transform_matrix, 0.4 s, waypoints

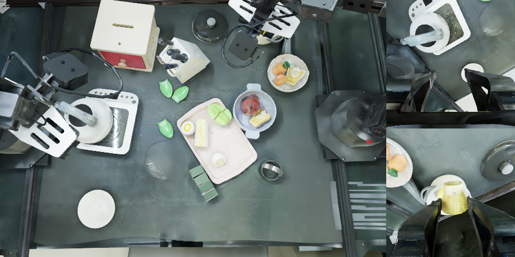R 230 -182 148, 22 -8 -97, 54 84 5, 31. L -52 236 243, -1 2 -100, -63 -78 -1, 42. Camera -141 -11 708, 20 -1 -98, -2 -100 1
right matrix: -0.815 0.536 0.219 0.230 0.533 0.842 -0.081 -0.182 -0.228 0.050 -0.972 0.148; gripper: 0.031
left matrix: 0.777 -0.629 -0.005 -0.052 -0.629 -0.777 0.015 0.236 -0.014 -0.009 -1.000 0.243; gripper: 0.042

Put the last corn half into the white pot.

right matrix: -0.810 0.509 0.290 0.327 0.487 0.860 -0.149 -0.247 -0.325 0.020 -0.945 0.119; gripper: 0.020
left gripper: 0.043
